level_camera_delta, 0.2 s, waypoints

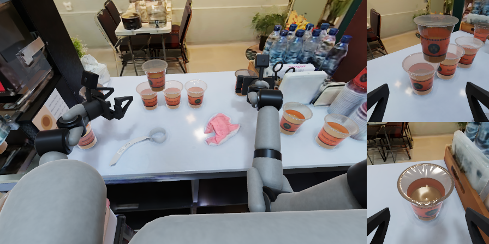R 264 415 629, 6 34 94, 100 0 -7, 89. L -219 369 490, 54 15 83, 84 0 -55, 89. Base. Camera 530, -1 72 70, 100 2 0

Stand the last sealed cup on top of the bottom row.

R499536528500499499501 L500500501500499500501 B500500500
